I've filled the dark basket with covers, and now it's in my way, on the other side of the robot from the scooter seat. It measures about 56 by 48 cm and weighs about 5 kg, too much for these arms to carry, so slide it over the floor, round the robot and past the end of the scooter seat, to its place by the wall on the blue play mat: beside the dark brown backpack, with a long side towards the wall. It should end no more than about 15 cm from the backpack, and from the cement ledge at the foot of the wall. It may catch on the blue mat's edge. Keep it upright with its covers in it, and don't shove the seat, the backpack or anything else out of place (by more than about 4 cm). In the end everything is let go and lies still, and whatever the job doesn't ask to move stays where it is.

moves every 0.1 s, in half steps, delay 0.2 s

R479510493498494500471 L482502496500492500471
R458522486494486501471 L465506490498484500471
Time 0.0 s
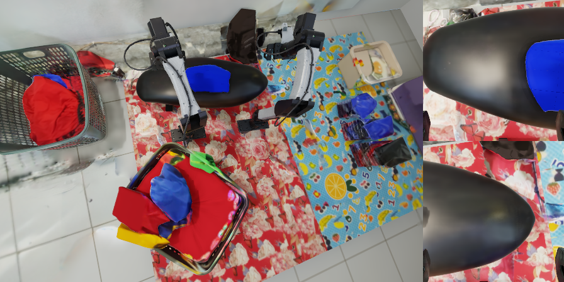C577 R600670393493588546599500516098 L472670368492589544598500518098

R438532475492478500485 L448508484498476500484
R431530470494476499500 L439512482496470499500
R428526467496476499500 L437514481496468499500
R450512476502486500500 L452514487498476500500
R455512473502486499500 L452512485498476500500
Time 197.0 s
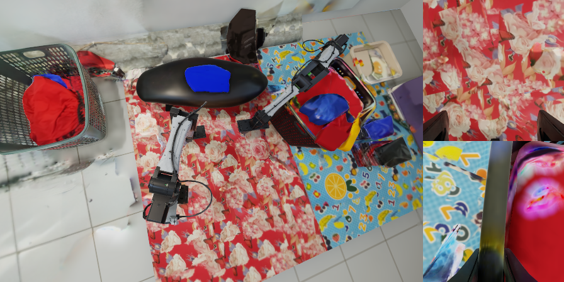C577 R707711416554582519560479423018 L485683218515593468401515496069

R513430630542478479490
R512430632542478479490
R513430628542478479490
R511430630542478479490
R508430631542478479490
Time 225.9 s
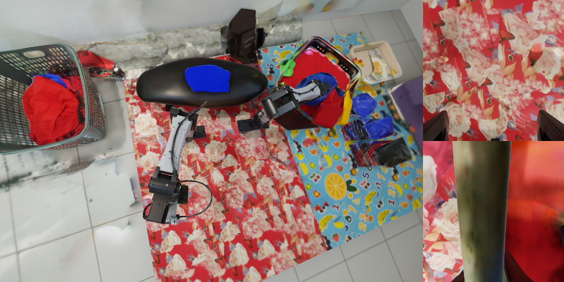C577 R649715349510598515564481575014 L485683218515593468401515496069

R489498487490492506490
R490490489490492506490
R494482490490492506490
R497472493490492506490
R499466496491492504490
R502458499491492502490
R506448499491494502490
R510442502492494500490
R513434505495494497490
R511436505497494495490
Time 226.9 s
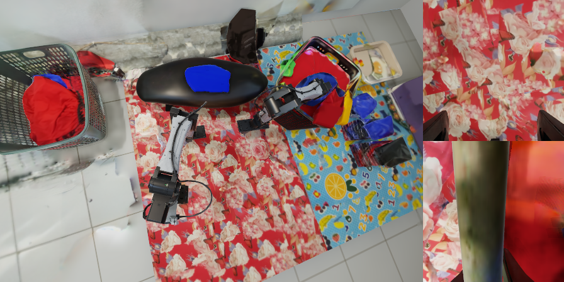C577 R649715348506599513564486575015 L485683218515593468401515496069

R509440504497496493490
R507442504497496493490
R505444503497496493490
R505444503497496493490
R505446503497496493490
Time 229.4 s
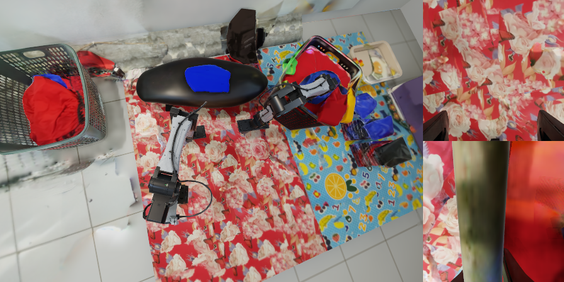C577 R652711350505599511564489576015 L485683218515593468401515496069

R536484523503492495490
R541488526506492493490
R547490529506492491490
R552492535509492490490
R559494538511492490490
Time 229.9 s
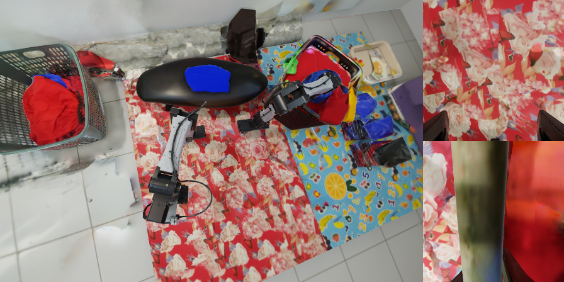C577 R653709350502600508563492577015 L485683218515593468401515496069

R562498543511492488490
R565504546513492489490
R569508547513492489490
R574512552513490487490
R578516555515490487490
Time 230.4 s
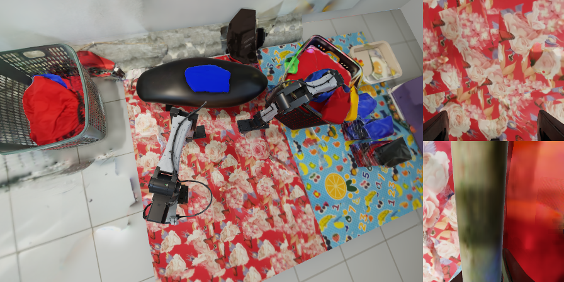C577 R655707350500600506563495578015 L485683218515593468401515496069

R581518560516490485490
R588520564518490484490
R593520569521490482490
R598522574523490479490
R601524577523490479490
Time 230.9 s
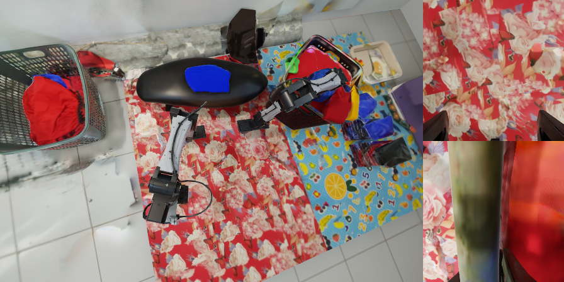C577 R656706350495600503562501578017 L485683218515593468401515496069

R603526579525490479490
R602526581525490479490
R602526583527490480490
R599526585527490480490
R599526587527492480490
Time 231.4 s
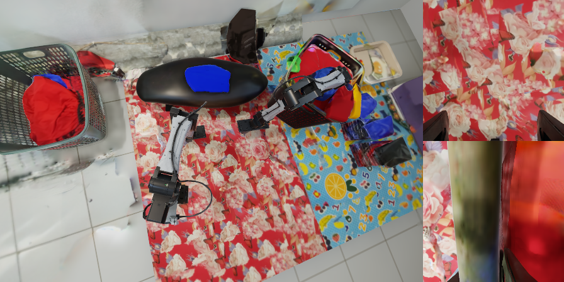C577 R660706352494600502561503579018 L485683218515593468401515496069

R500500500500500500490
R500500500
R500504502
R499506504
R498514501505502497490
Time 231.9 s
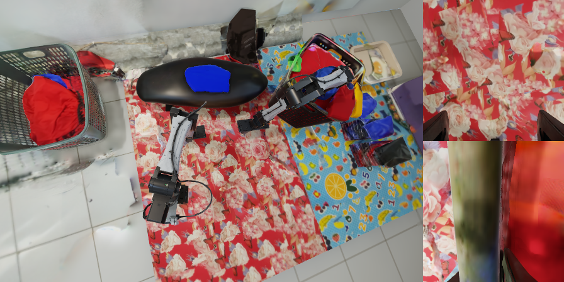C577 R662705353493600502561503579018 L485683218515593468401515496069

R495522497508504494490
R493528494510504492490
R495530495511506490490
R499528496511508488490
R501528496511508486490
R503526497512510484490
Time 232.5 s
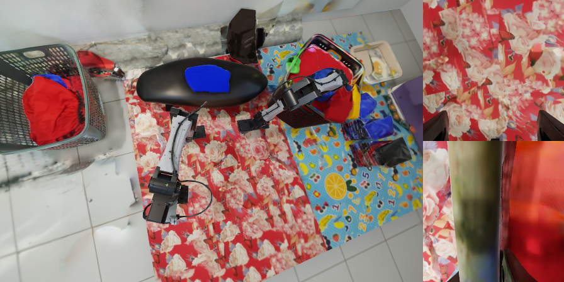C577 R660709351495600504561500579018 L485683218515593468401515496069

R507524497514512485490
R511522498514512483490
R513520497514514483490
R516520500512514484490
R516520500509514486490
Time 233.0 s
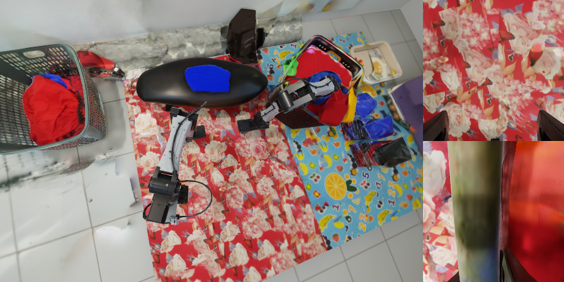C577 R656715349498600509562494578018 L485683218515593468401515496069

R515530497506514491490
R513538497506516493490
R511546496505514497490
R511550496502514499490
R511554496502514500490
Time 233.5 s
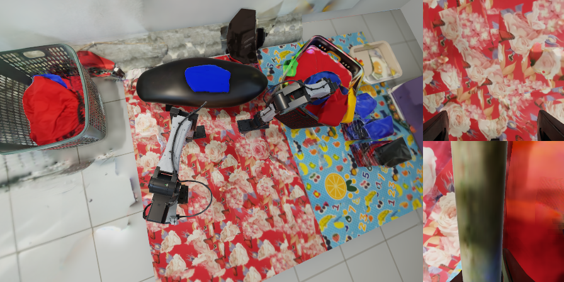C577 R656715349505599513562487578015 L485683218515593468401515496069

R511560496501514502490
R511566496501514504490
R509572496501514504490
R509572496499514506490
R509572496499514506490
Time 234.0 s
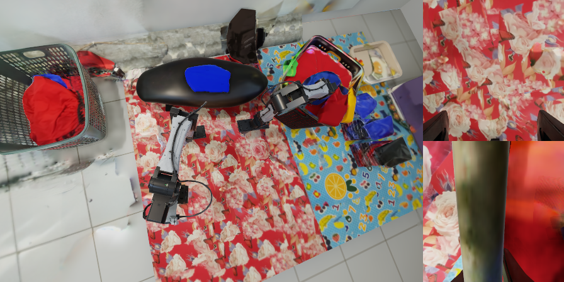C577 R657715349508599514562484577015 L485683218515593468401515496069

R509572496498514508490
R509572496498514508490
R509572496498514508490
R509572496498514508490
R509572496498514508490
R509572496498514510490
R509572496498514510490
R509572496498514510490
R509570496498514508490
R509570496498514508490
R509572496498514510490
R509572496498514510490
R500500500500500500490
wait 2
R502504499
R509504504500504502490
R514506509497506503490
R522506513495506503490
R528506519495504503490
R535508525496502501490
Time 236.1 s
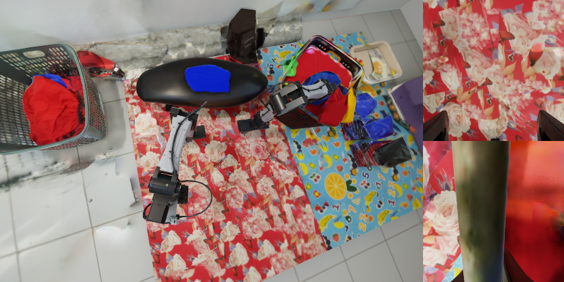C577 R657715349508599514562484577015 L485683218515593468401515496069

R542508530499500498490
R547510536499500496490
R554510541499498494490
R561510547502496490490
R566514550502496490490
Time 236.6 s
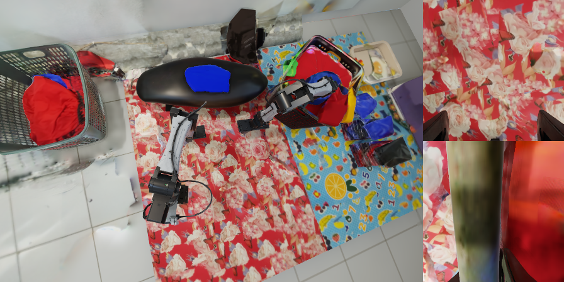C577 R656715349501600508562493578017 L485683218515593468401515496069

R566522552505496489490
R565522554505496487490
R567522557508496485490
R568520559510496484490
R572520562510496484490
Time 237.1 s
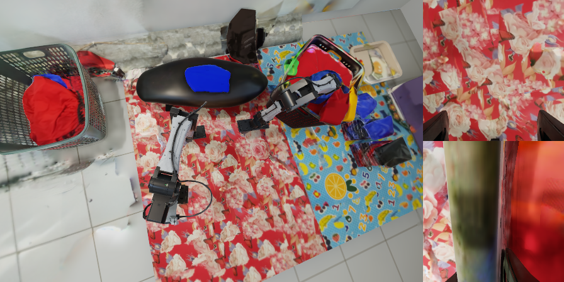C577 R658715351497600504562499578020 L485683218515593468401515496069

R573522564512496482490
R575522567513496480490
R577522567513496480490
R576520569515496481490
R578520571515496479490
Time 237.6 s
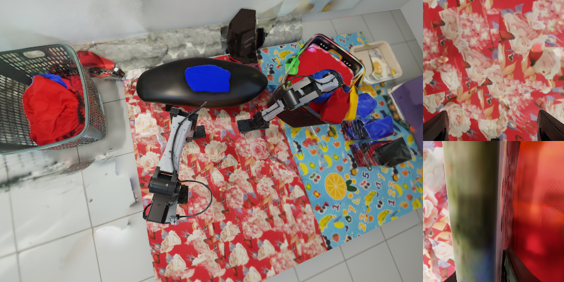C577 R660715352495600502562502578021 L485683218515593468401515496069

R578522571515496479490
R579522574517496479490
R581522576517496479490
R581522576517496479490
R580522578518498477490
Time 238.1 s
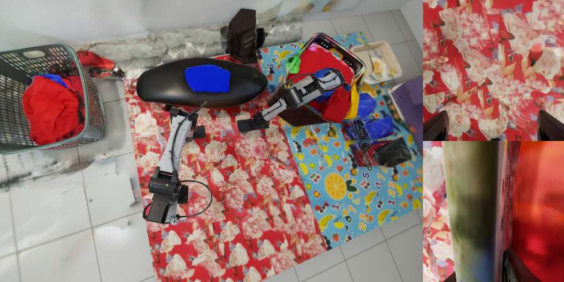C577 R662715354494600501562503579022 L485683218515593468401515496069

R580522578518498477490
R580522580520498478490
R582522581520498478490
R582524581520498478490
R582524581520498478490
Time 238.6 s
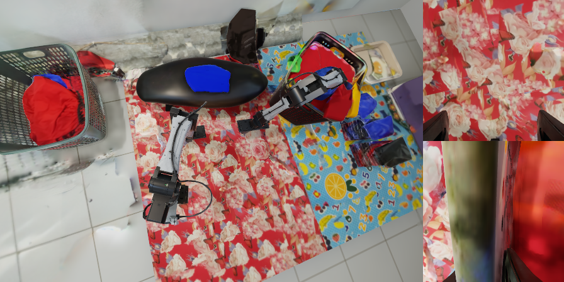C577 R665715357493600500562504578022 L485683218515593468401515496069

R582522581520498478490
R581522583520498476490
R581522583520498476490
R581524583520498478490
R581522585520498478490
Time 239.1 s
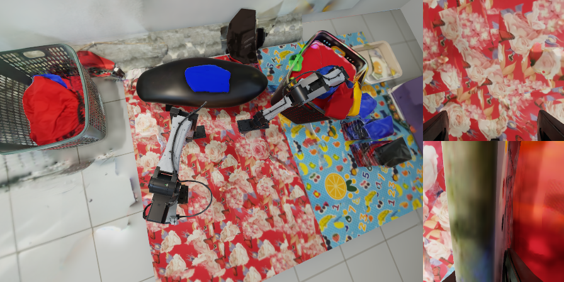C577 R668715359492600500562505579022 L485683218515593468401515496069

R581524585520498478490
R579524584522498476490
R577524584521498478490
R577524584521498478490
R579524584521498478490
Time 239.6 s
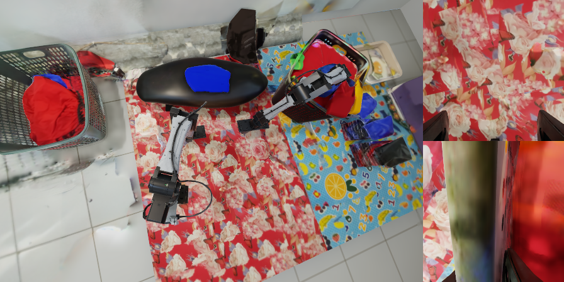C577 R671715362492600500562505579022 L485683218515593468401515496069

R579526586521498478490
R579528586521498478490
R579528586521500478490
R576528588521500478490
R576528588521500478490
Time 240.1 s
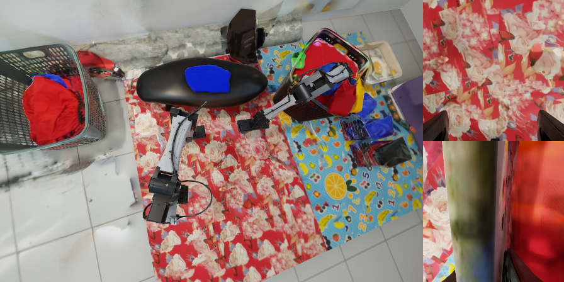C577 R674715365492600500561505579022 L485683218515593468401515496069

R576528588521500478490
R576528588521500478490
R576528588521500478490
R576530588521500478490
R576530588521500478490
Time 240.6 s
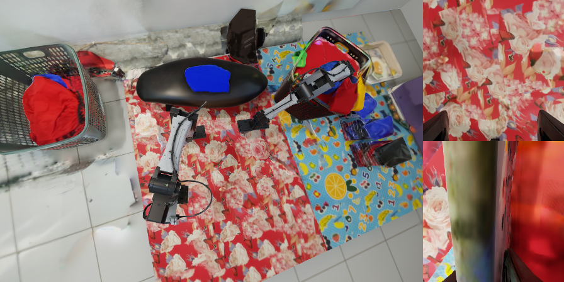C577 R677715368492600500562505579022 L485683218515593468401515496069

R574530587521500480490
R574530587521500480490
R574530587521500480490
R572532587521500480490
R570532586523500481490
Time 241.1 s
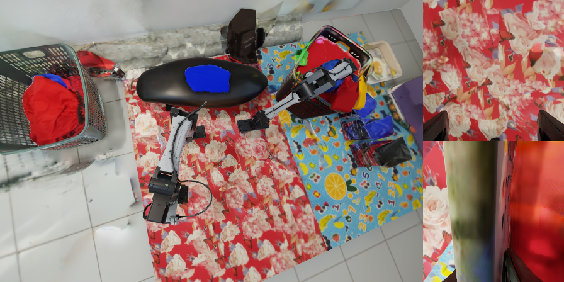C577 R679715371492600500561505579022 L485683218515593468401515496069

R570532586523500481490
R565532583523500481490
R566532585523500481490
R566532585521500480490
R565532583521500480490
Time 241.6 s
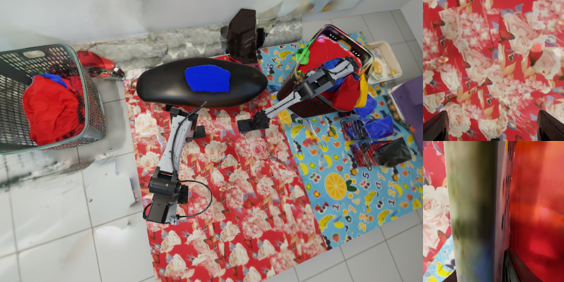C577 R682715373492600500561505579022 L485683218515593468401515496069

R564534585523500481490
R564534585523500481490
R563534582523500483490
R560534580523500483490
R556536577521500482490
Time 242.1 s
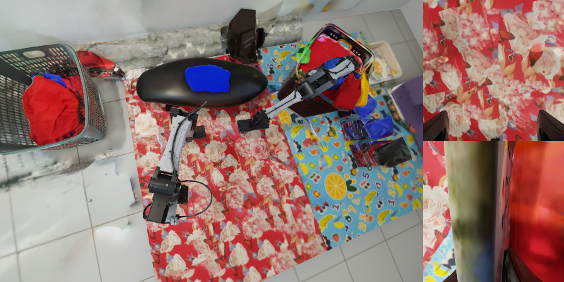C577 R684714375492600501561504579022 L485683218515593468401515496069

R553536574521500482490
R553534574521502482490
R553534574521500482490
R553534574521502482490
R553534574521500482490
R551536571521500482490
R551536571521500482490
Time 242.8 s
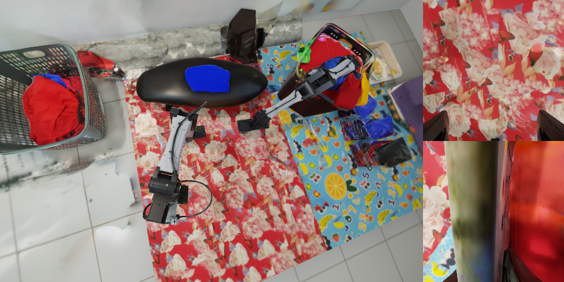C577 R685714376492600501561504579022 L485683218515593468401515496069

R551536571521500482490
R553536572521500482490
R551534573521500482490
R551534571521500482490
R500500500500500500490
hold
R503502505
R503502507
R507504514505500497490
R514504520507500496490
R518506527510500492490
R523506532512498491490
R530508540515498489490
R534510547517498488490
R539510552520498484490
R544512557521498482490
R551512565523498481490
R556514570525498479490
R560514578528498478490
R565516583528498478490
R568516588528498478490
R572520595528498478490
R575524600528498478490
R574526604528498478490
R573528603528498478490
R570528605528498478490
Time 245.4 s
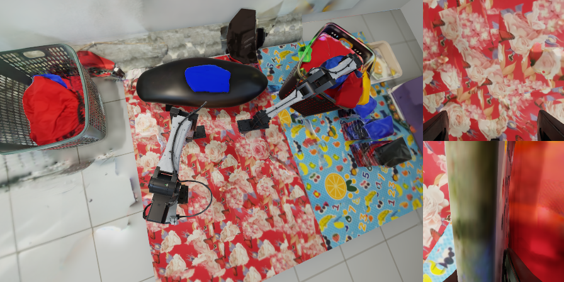C577 R688714378492600501561504579022 L485683218515593468401515496069

R566526606527500480490
R564526605527500480490
R559528606527500480490
R555530607527500480490
R551526606529502482490
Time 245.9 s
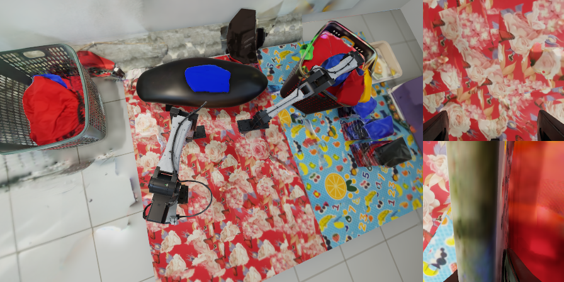C577 R691714383493600502561503579021 L485683218515593468401515496069

R549526608529502482490
R545526609531502483490
R543526608531502483490
R538526609533502483490
R536524609535502483490
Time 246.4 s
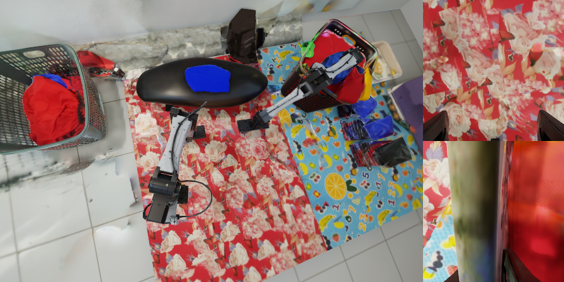C577 R692714387494600503563502578021 L485683218515593468401515496069

R534522611535502483490
R533520612537502484490
R533518614539502484490
R533516614540502485490
R531512614542502485490
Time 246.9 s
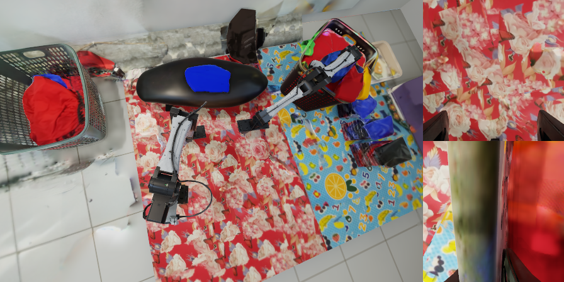C577 R690714391494600503566501575020 L485683218515593468401515496069

R531508616542502487490
R529504615544502488490
R526500617546502488490
R526496617548502489490
R524492617549502491490
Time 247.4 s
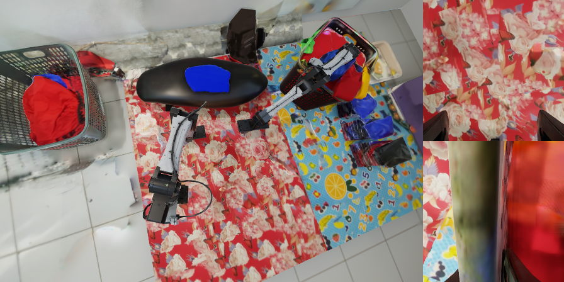C577 R688714395494600504568501573020 L485683218515593468401515496069

R522488616549502491490
R520482618551502493490
R518478619553502494490
R516474619555502494490
R512472616554502496490
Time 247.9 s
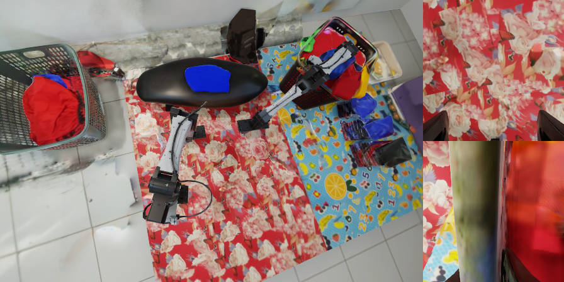C577 R687714398495600506570500572020 L485683218515593468401515496069

R510466615556502497490
R508462617556502499490
R504458616557502501490
R500456615557502501490
R497456612557500503490
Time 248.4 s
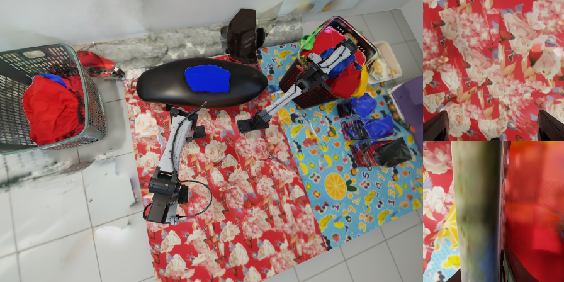C577 R686713402496600508572497570018 L485683218515593468401515496069

R493456609556500505490
R491450609558502505490
R487448610558502507490
R484444611560502508490
R482438611562502508490
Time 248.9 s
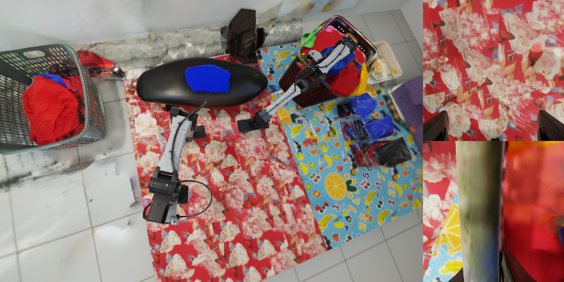C577 R685712405496599511573495568017 L485683218515593468401515496069

R479436606559500510490
R479432606561500510490
R475426607561500510490
R471430600557500511490
R469426598558500514490
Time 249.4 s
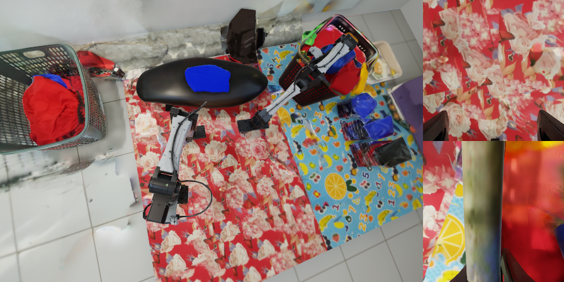C577 R684710410496598517575491565016 L485683218515593468401515496069

R466422595558500514490
R462416592560498514490
R463416588558498514490
R466418586558498514490
R468416585558498514490
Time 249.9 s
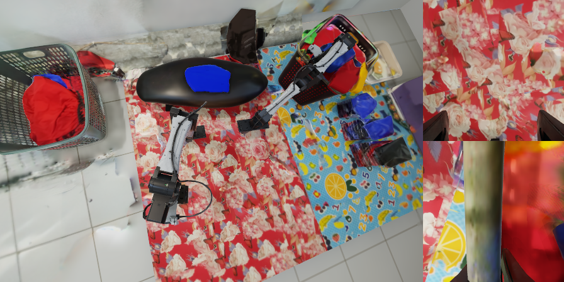C577 R683710413496598519576491564015 L485683218515593468401515496069

R468416583558496514490
R468416583558496514490
R468416583558496514490
R468416583556496513490
R469418581557496511490
R471422573553496510490
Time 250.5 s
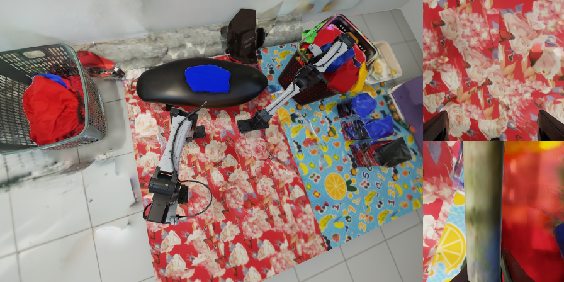C577 R683710414496598520577491563015 L485683218515593468401515496069

R471428565547494509490
R474428558543492508490
R478428552542492506490
R479430546540492505490
R476438542536492506490
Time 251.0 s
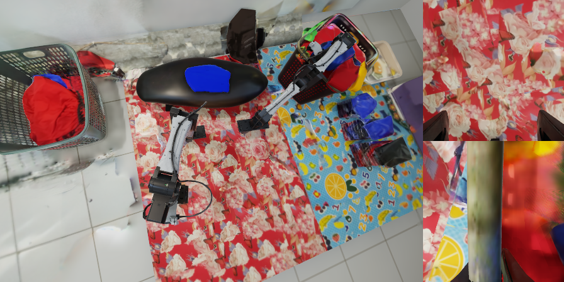C577 R682709418494596527579488561015 L485683218515593468401515496069

R476438542536492506490
R478438540534492506490
R479436536534492504490
R481438537532492503490
R479438536532492503490
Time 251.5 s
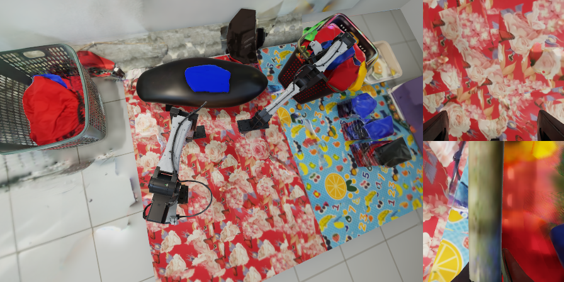C577 R681709419493595529579487560015 L485683218515593468401515496069

R482438535532492503490
R482438535532492503490
R482438535532492503490
R482438535532492503490
R482438535532492503490
R482438535532492503490
R482438535532492503490
R482438535532492503490
R500500500500500500490
hold
R505504497
R512510493
R519516490
R519514490
R518514492
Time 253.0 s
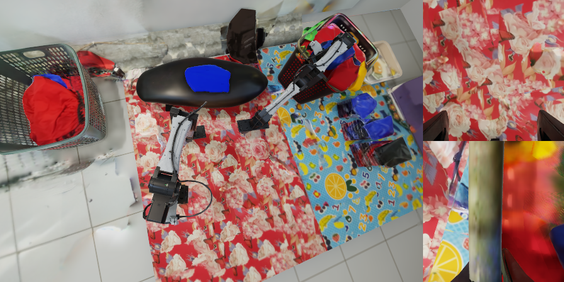C577 R681709419492595530579487560015 L485683218515593468401515496069

R516514493
R514512501505500503490
R514510509509500504490
R512506517513500507490
R513504526517500508490
R511502533521500509490
R507502539524500512490
R506500545528502513490
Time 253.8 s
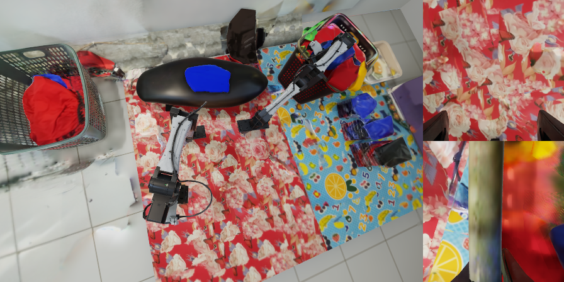C577 R681709419493595530579487560015 L485683218515593468401515496069

R506498553531502515490
R504496561535502516490
R503494566537502519490
R501494568537502519490
R496492569537502517490
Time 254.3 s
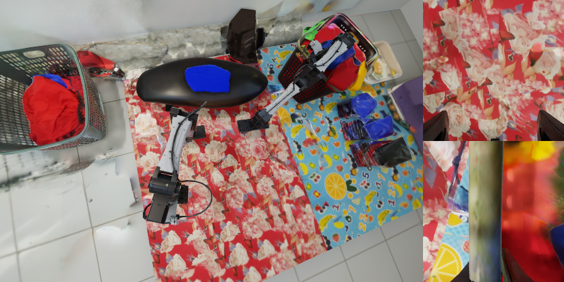C577 R681708420491594532579487560015 L485683218515593468401515496069

R495494567533502516490
R493496566532502514490
R493492564530504511490
R493492566530502511490
R496486563529504509490
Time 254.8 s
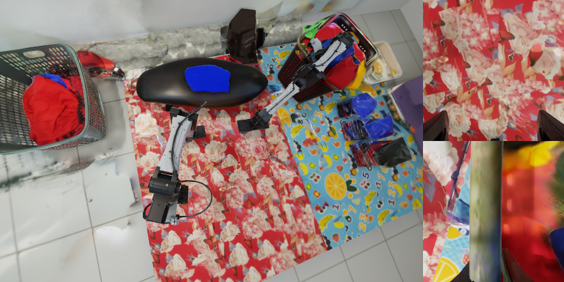C577 R679709425488592537581488557015 L485683218515593468401515496069

R496486563531502509490
R495484567531502509490
R496484571532504512490
R494482570532504512490
R491482574532504512490
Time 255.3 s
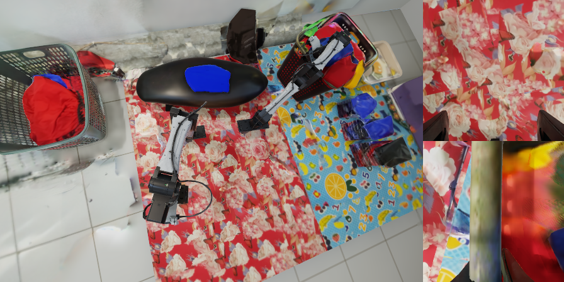C577 R678709429488591540583487554015 L485683218515593468401515496069

R490482580534504512490
R489484584534504512490
R486484585536502512490
R482484586536502512490
R482484588536500512490
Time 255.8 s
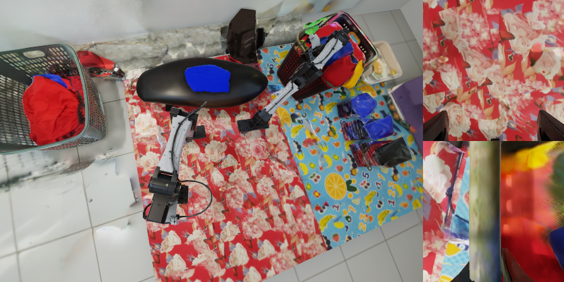C577 R677709431490590542585487550015 L485683218515593468401515496069

R486480587536502512490
R489476582537502511490
R488476586539500511490
R485476591539502511490
R484476595539502511490
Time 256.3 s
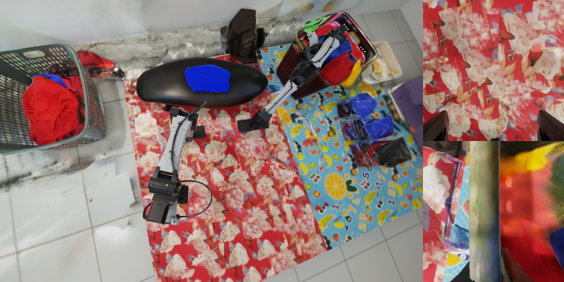C577 R675710436490589544587487547015 L485683218515593468401515496069

R480476594540502511490
R478474595540500511490
R476474593540500511490
R482464584540502511490
R481464580540500511490
